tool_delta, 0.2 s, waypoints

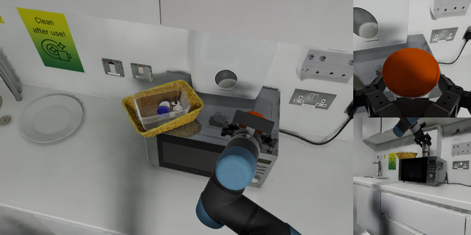R 212 670 475, 35 57 74, 91 0 -42, 85. Camera 1025, 0 79 61, 100 0 0

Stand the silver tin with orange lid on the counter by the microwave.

R503498501500501500500
